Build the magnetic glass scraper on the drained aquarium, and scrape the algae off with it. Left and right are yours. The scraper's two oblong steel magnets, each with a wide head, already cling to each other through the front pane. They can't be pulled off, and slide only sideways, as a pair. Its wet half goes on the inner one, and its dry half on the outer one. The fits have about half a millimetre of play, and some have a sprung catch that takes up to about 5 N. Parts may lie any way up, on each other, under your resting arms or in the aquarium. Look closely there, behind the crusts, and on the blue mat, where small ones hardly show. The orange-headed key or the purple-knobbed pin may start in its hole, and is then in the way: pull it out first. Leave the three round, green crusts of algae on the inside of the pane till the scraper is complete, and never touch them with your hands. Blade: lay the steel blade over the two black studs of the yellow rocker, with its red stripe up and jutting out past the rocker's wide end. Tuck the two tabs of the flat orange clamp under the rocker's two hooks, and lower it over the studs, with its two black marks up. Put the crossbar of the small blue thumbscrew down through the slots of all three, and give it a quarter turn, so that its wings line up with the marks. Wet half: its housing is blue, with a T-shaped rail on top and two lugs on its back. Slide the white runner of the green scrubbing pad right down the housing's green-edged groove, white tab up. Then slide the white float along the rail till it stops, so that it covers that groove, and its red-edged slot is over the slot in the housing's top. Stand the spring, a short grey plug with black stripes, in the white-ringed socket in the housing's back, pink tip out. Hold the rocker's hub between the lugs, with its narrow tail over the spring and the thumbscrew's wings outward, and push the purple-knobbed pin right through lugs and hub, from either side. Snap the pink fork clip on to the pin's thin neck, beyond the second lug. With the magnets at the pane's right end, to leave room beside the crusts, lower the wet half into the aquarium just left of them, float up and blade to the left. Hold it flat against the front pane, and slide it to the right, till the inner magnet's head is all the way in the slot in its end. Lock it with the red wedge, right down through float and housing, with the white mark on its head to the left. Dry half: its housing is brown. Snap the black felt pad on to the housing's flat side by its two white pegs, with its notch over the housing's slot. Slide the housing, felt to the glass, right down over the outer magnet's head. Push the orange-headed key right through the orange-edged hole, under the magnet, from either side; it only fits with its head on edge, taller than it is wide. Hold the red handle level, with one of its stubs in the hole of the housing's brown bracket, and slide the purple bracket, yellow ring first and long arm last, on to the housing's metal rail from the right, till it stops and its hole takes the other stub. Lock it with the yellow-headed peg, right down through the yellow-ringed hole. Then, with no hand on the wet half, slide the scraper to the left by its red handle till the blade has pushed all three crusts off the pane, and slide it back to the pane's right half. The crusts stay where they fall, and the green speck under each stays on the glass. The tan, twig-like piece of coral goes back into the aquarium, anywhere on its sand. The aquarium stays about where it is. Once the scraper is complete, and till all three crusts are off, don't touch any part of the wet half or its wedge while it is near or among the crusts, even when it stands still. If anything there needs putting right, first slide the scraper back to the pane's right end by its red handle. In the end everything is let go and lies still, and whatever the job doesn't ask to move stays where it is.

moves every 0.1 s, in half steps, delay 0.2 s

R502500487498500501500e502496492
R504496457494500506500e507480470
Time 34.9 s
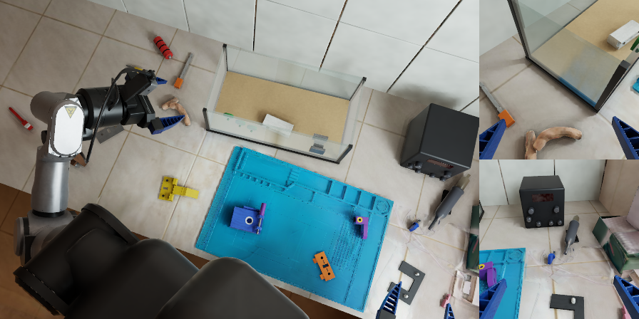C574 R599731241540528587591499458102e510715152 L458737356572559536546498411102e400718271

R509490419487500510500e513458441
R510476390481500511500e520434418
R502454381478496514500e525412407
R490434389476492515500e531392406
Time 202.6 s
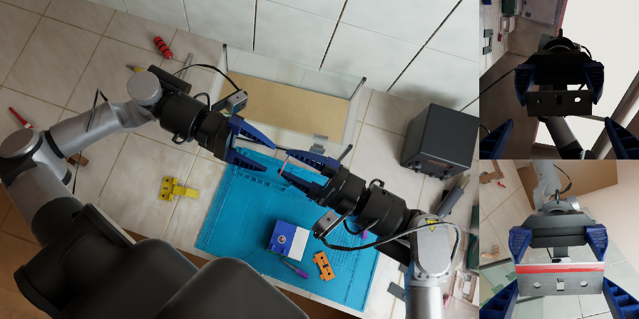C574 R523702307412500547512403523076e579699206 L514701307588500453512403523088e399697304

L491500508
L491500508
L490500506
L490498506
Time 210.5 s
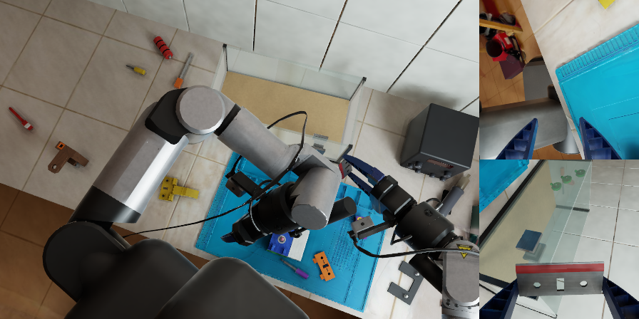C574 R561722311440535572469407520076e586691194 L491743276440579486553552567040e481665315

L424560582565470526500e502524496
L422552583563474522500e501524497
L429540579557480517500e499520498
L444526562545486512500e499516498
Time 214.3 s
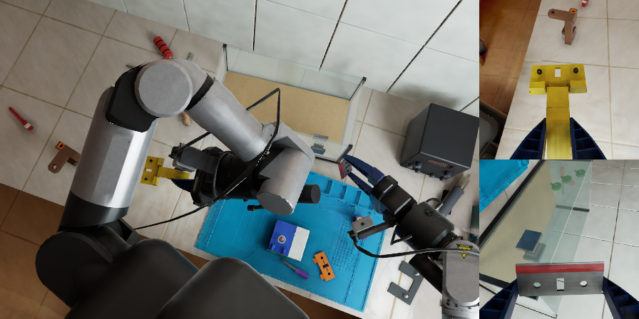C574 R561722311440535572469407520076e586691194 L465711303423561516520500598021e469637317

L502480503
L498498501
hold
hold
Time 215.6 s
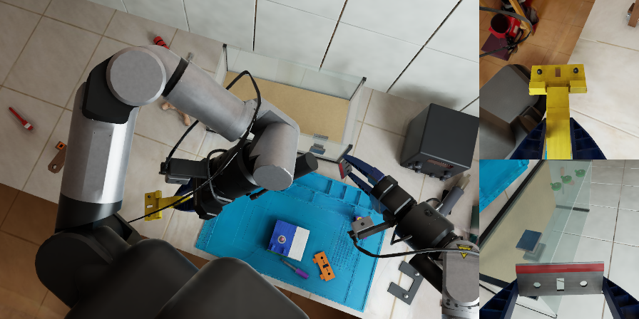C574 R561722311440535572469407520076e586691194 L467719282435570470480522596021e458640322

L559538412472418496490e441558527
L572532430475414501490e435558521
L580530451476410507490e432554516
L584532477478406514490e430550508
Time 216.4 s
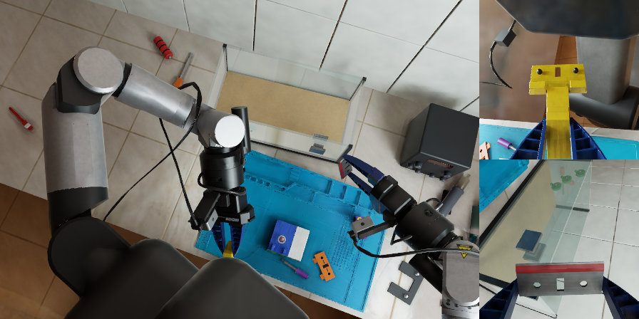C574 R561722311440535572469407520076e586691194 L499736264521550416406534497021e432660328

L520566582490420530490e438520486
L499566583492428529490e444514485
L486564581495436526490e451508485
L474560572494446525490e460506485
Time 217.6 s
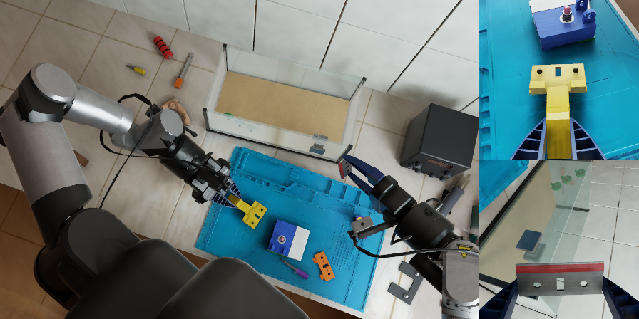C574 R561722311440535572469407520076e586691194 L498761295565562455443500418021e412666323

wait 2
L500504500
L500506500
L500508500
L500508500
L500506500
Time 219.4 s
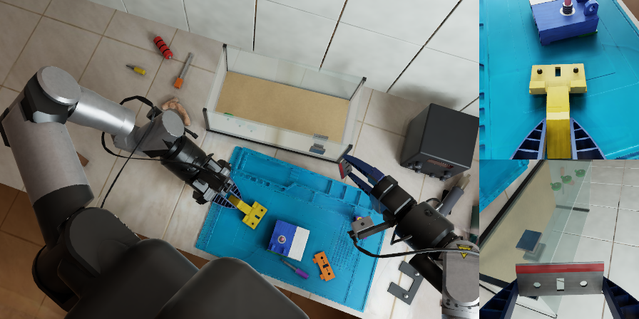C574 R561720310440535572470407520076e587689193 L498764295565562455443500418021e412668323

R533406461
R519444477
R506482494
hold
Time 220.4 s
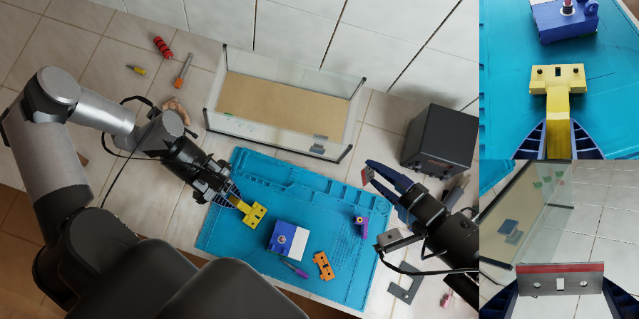C574 R564706303438538569466408520076e590681190 L498764295565562455443500418021e412668323

R345576508497448464490e490504583
R329584492500438458490e483496599
R328594476500430451490e477488608
R344600460502424442490e467480614
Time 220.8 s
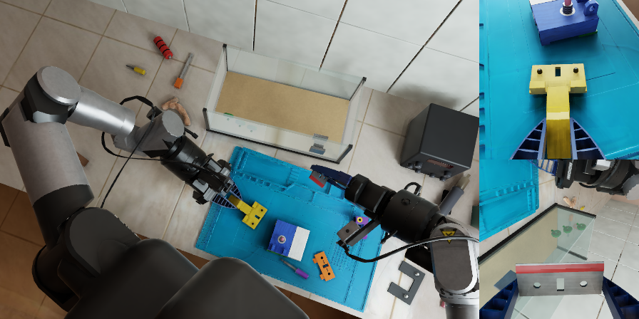C574 R535722304430556545439421505076e587681205 L498764295565562455443500418021e412668323

R371600450508422436490e458470615
R406600445511420434490e451462607
R443594446511422434490e446458599
R477582455512430436490e442456585
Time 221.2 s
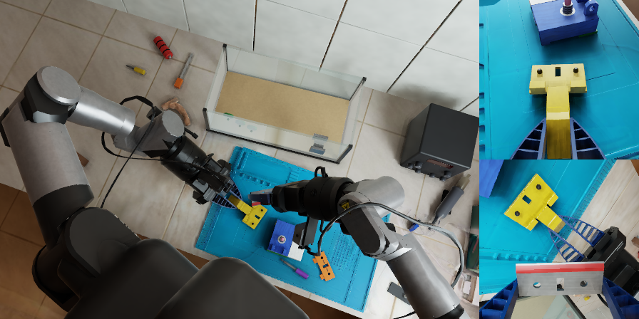C574 R509744295447584512420455461076e580677226 L498764295565562455443500418021e412668323

R501566467514438442490e445458571
R514548477512446451490e452464555
R519532489508460463490e460472538
R511518495505476478490e474482523
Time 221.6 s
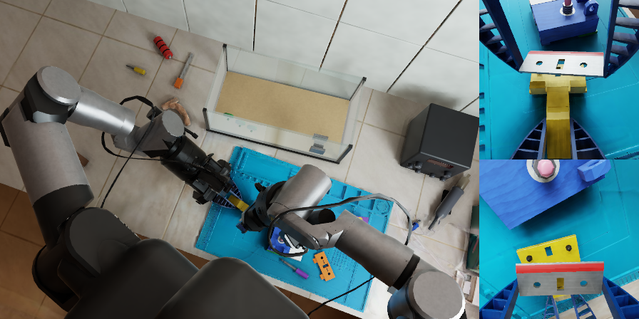C574 R509759288484599505435493424076e570669241 L498764295565562455443500418021e412668323

R506506499502490492490e491492508
hold
hold
hold
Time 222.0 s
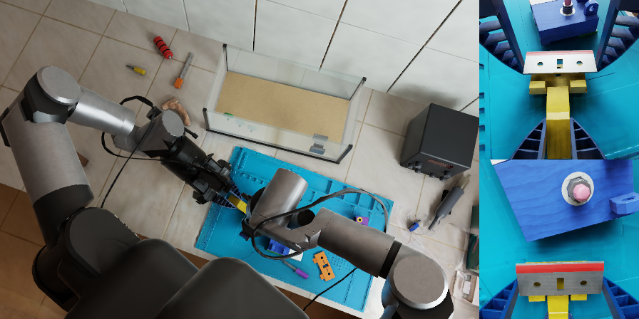C574 R510761287492600505443500418076e566667245 L498764295565562455443500418021e412668323

hold
R502504503e495502503
R503510505497500495490e486506508
R502514503494500494490e483508510
R498508501e491504505
hold
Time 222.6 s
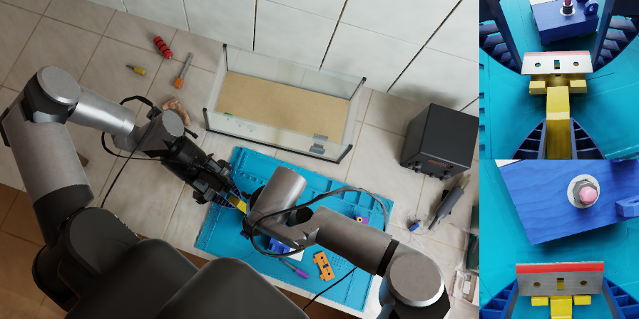C574 R510763288495600503444500417076e565667246 L498764295565562455443500418021e412668323

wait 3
R499504498
R497506499
R498508501
R498510501
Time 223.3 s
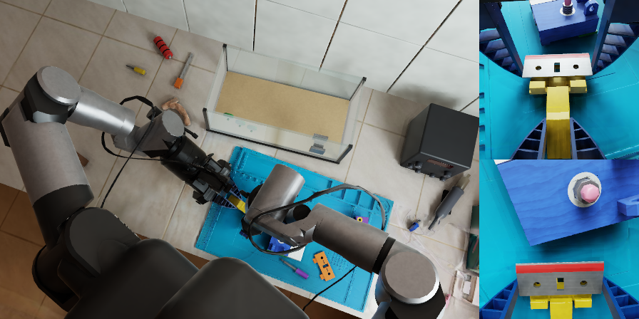C574 R511763287495600503444500417076e564668246 L498764295565562455443500418021e412668323

R500506500
hold
hold
hold
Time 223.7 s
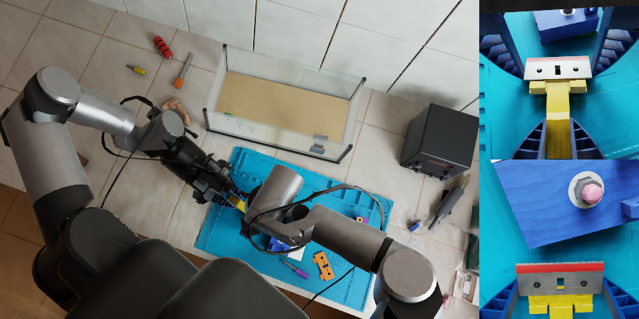C574 R511764288495600503443500418076e564668246 L498764295565562455443500418021e412668323

R498502501501500502514
R498502501501500502508
R500500500500500500506
hold
hold
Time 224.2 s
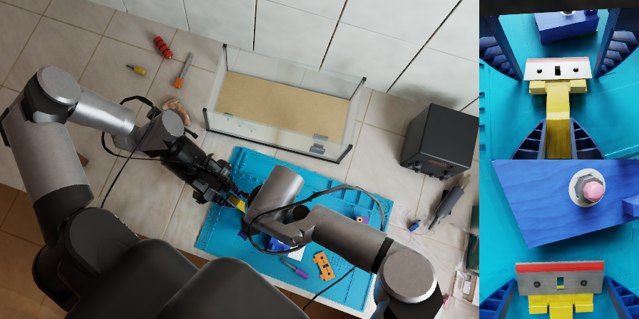C574 R510765288494600503443499418084e564668246 L498764295565562455443500418021e412668323

hold
R502460499
R503420498
R503438505
R501480506
hold
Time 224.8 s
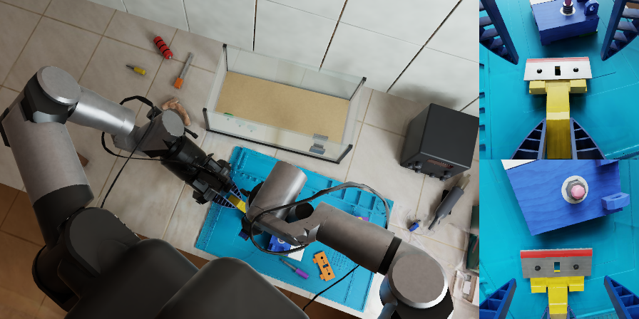C574 R511755287495600503444500417084e565664246 L498764295565562455443500418021e412668323

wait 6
R502498499501504502500e505500497
R502496496497512507500e513498490
R504492491492522514500e522498482
R506488491490532522500e534500472
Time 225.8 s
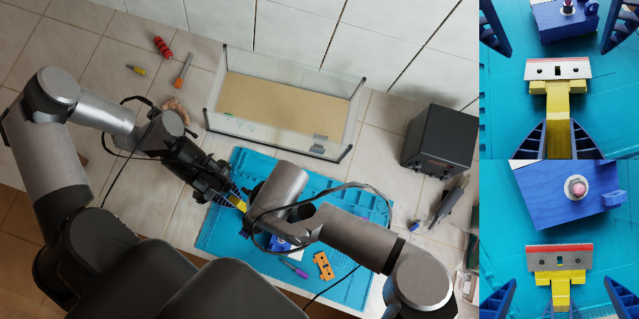C574 R511754287493600502441498420084e567662244 L498764295565562455443500418021e412668323

R512482493489544528500e544498461
R515472498487554532500e548498452
R519462505485560537500e552498443
R526452515486568542500e555496433
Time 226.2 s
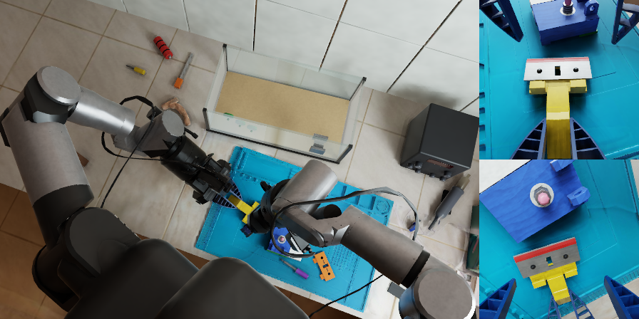C574 R512750285473596498422477442084e575662237 L498764295565562455443500418021e412668323

R539442525485576544500e555494422
R555432537486580546500e551492415
R575424546487586548500e547488408
R598418553490588548500e541484402
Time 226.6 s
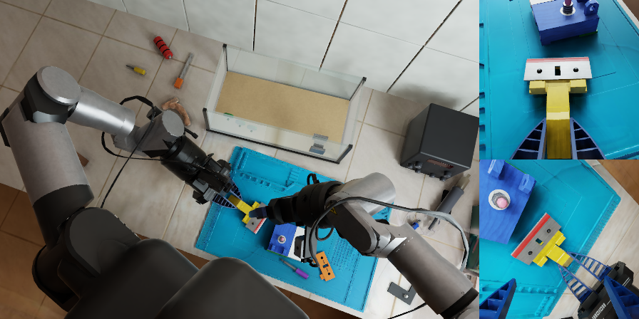C574 R518738289444583510417445493084e585661222 L498764295565562455443500418021e412668323

R622412554491590547500e533482397
R645410550493590546500e525480396
R665408540498588546500e516476396
R683412527499588545500e507472400
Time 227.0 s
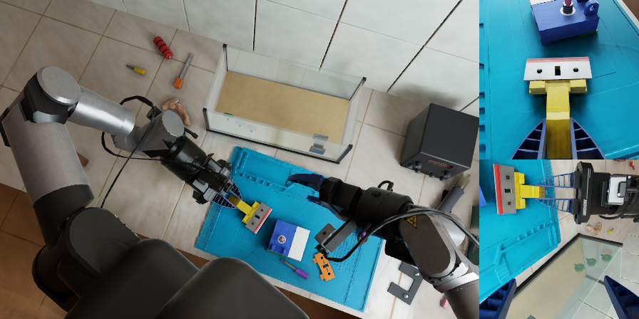C574 R541719301436561546455421542084e592657202 L498764295565562455443500418021e412668323

R693416509502584541500e500470404
R693418490502578538500e492470411
R686422475505574535500e486468420
R674430462506566529500e484468428
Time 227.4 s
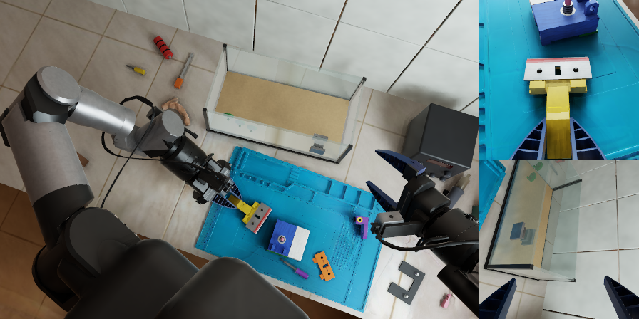C574 R579700304458543580514416552084e593651184 L498764295565562455443500418021e412668323

R651440452506556525500e481472439
R632446452507548519500e481474450
R606454454508540516500e483478461
R576470463505528511500e487484471
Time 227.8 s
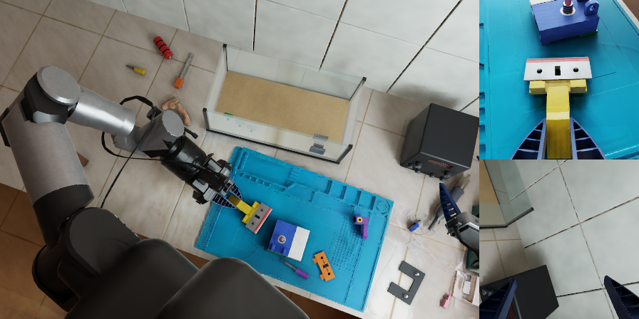C574 R612686296489532594550420533084e590646171 L498764295565562455443500418021e412668323

R542484477501516506500e492492484
R516492492501506502500e497496495
R503498498
hold
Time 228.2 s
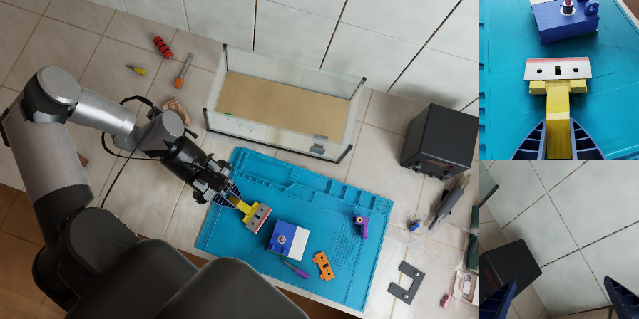C574 R622682291500530595558422524084e588643166 L498764295565562455443500418021e412668323

hold
hold
R501500502500502504500e500500500
R504498510504506510500e503502505
R508498521506514517500e506506510
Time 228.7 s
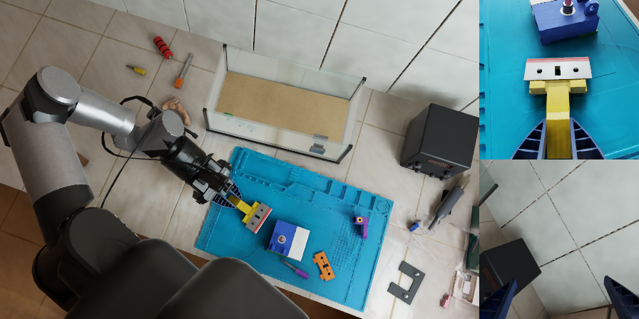C574 R622682291500530595559423524084e588643167 L498764295565562455443500418021e412668323

R510504531508518528500e508512516
R509510537510522539500e511516522
R514520538509528546500e511518526
R512536539506532552500e512518530
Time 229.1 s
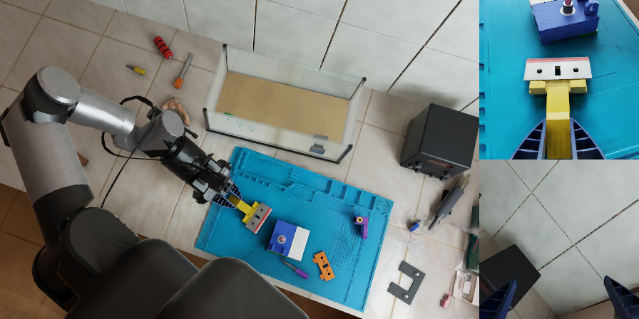C574 R626682296509525596576436510084e589645170 L498764295565562455443500418021e412668323

R508556535501536558500e512520535
R498572532497538565500e511522538
R485592526492540568500e512524542
R469616514486542569500e511526545
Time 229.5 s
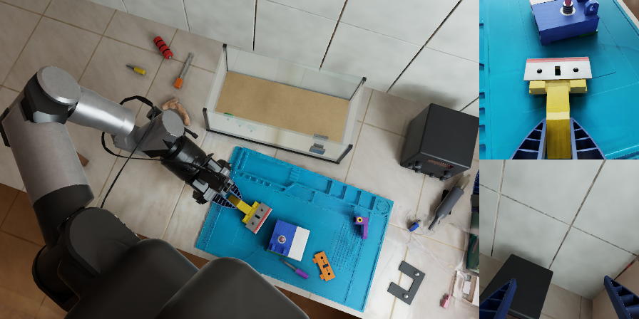C574 R629692302524530592595474483084e592649176 L498764295565562455443500418021e412668323

R447630502480540571500e509526546
R424642488473540571500e507526545
R402644471466538568500e503526547
R379640455460534564500e503526547
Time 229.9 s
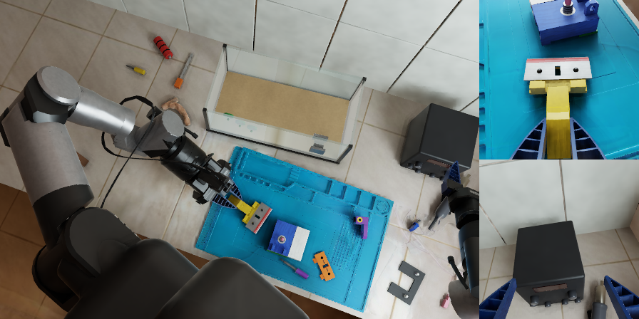C574 R621719302530558576585520452084e593654185 L498764295565562455443500418021e412668323

R365628437455532560500e500524547
R355608424451526554500e499522545
R352588412449522547500e496522543
R357566407450518540500e496520540
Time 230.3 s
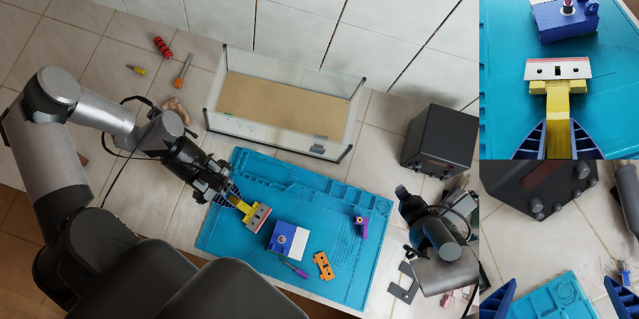C574 R594747288512588545556532424084e594659194 L498764295565562455443500418021e412668323

R366546404451512535500e494518536
R383526408454508528500e494514532
R403512419460506522500e494512529
R423502432467502515500e495510522
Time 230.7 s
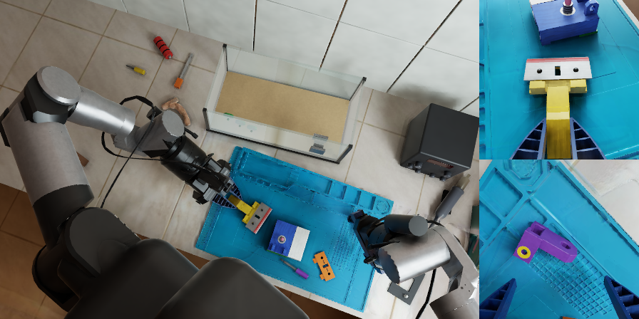C574 R566757267490599510539514409084e593663202 L498764295565562455443500418021e412668323

R447498448476500510500e496508516
R468498470487500506500e498504508
R488500491e499502503
R496500498
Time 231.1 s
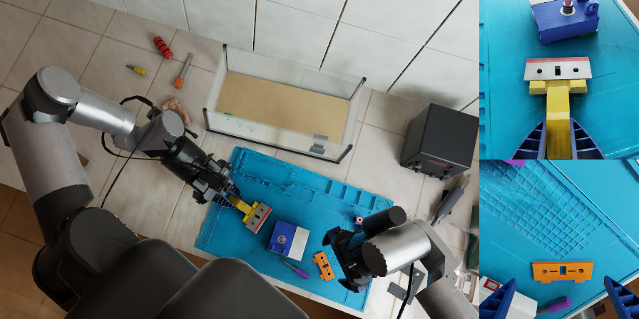C574 R555757257481598493537500407084e592665205 L498764295565562455443500418021e412668323

hold
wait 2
R496514498e499510503
R493542497e495524508
R491552496499498498500e494528509
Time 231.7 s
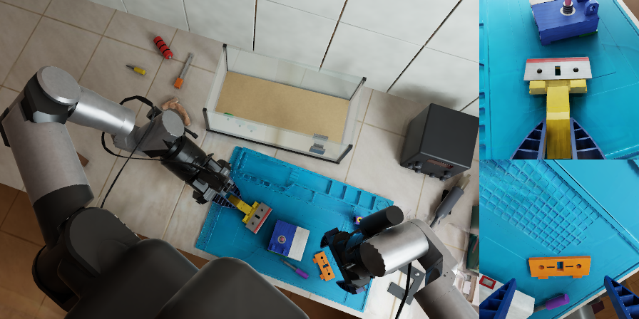C574 R554758257481598493537500407084e592666206 L498764295565562455443500418021e412668323

R494530494e497518507
R496508498
hold
hold
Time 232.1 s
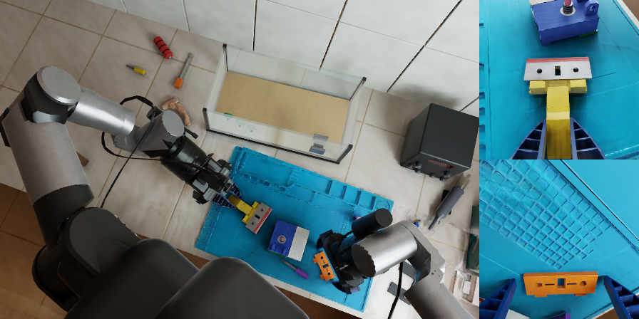C574 R553764256482598492538499408084e591669207 L498764295565562455443500418021e412668323

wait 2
R500504500
R500504500
R498504501
R498504501
R500506500
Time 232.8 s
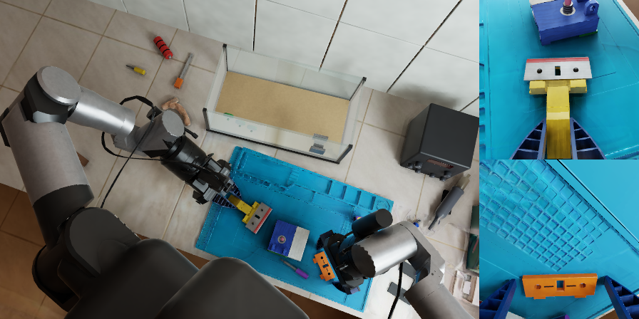C574 R554765256482598492538499408084e591669207 L498764295565562455443500418021e412668323

R499506498
R500500500
hold
R500498500
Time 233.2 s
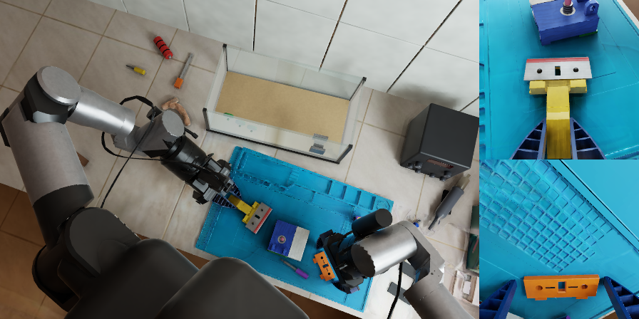C574 R554765256482598492538499408083e591669207 L498764295565562455443500418021e412668323

hold
R500500500500500500460
R500500500500500500460
R500500500500500500460
R500500500500500500460
R500500500500500500460
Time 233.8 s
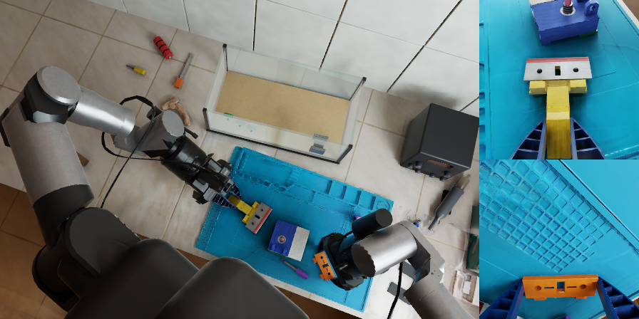C574 R554765256482598492538499408067e591669207 L498764295565562455443500418021e412668323

R500500500500500500460
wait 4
R500460500
R500420500
R503440505
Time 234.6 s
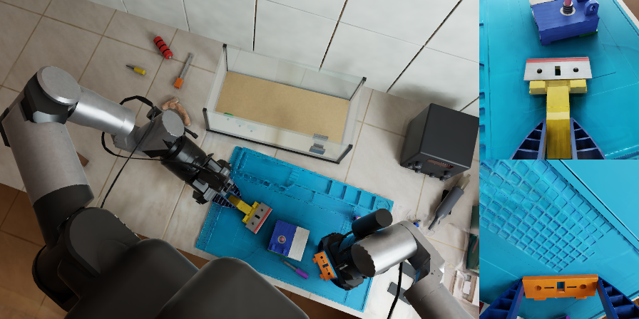C574 R553763255482598491538499407067e591668207 L498764295565562455443500418021e412668323

R503480505
hold
hold
hold
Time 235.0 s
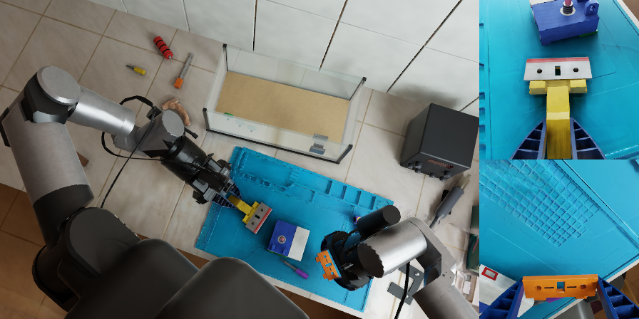C574 R553755256482598492538499408067e592664206 L498764295565562455443500418021e412668323

R498498501e500500500
R494498506500504500490e499498505
R486496516499510498490e497498514
R480494524501512497490e494498525
R474492530501514497490e493494530
R468490536501520497490e490492537
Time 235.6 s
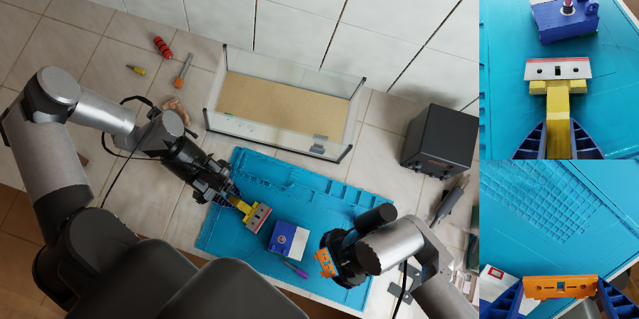C574 R551754259483598493532499405067e591663209 L498764295565562455443500418021e412668323

R461488540501522497490e486492542
R460486541500524496490e483490545
R455484542498526497490e479488550
R453484543500526496490e477486551
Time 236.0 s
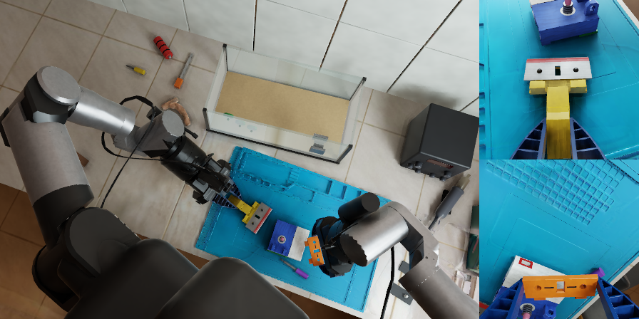C574 R544752266484599495514497401067e588662216 L498764295565562455443500418021e412668323

R452484541499528494490e473484552
R450484537499528494490e470480551
R449484536501530495490e468478550
R449486531501530495490e465478547
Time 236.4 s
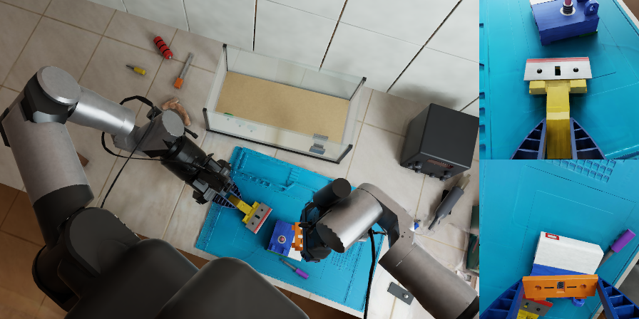C574 R534748275487599497491496401067e583658226 L498764295565562455443500418021e412668323

R451488528499528494490e463478546
R452488525499526494490e462480545
R455490523500526493490e463480539
R459492518501524495490e464480534
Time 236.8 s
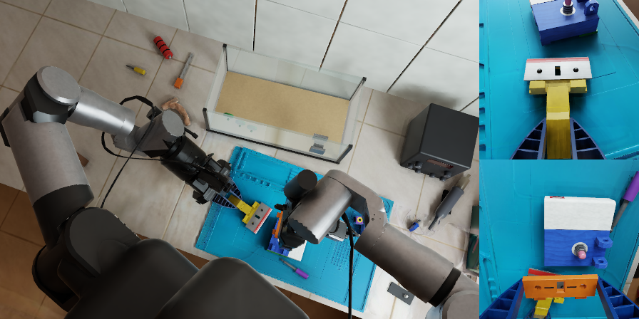C574 R524746280491600499467496406067e576654235 L498764295565562455443500418021e412668323

R465494516501522495490e467480530
R471494513501520495490e469482526
R473496509501516495490e471484522
R478498506502514496490e477488516
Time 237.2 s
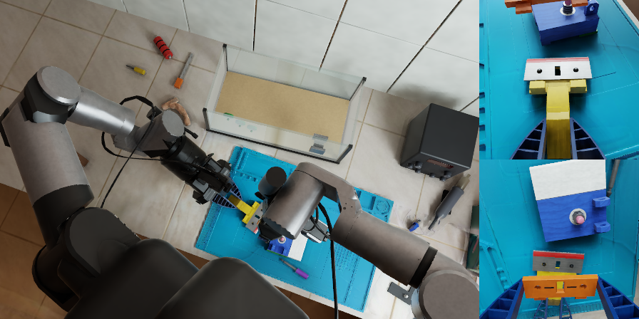C574 R517744284495600501450498413067e570650242 L498764295565562455443500418021e412668323

R484498505501510497490e484492512
R491500501e490496506
Re497498502
hold
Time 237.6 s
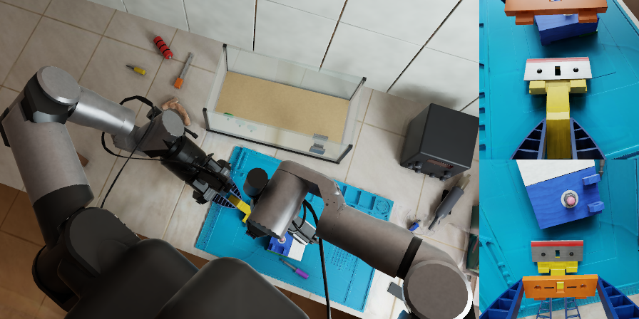C574 R513743285497600502444500417067e566649245 L498764295565562455443500418021e412668323

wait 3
R499532503e499520505
R499594503e489556513
R499610494e488566515
R499562487e494536506
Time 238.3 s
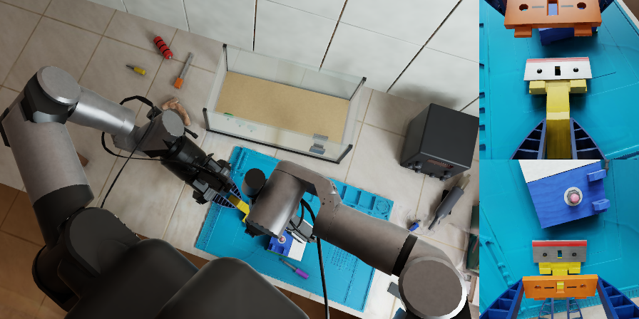C574 R513752287497600504444501417067e565651246 L498764295565562455443500418021e412668323

R500516496
hold
hold
hold
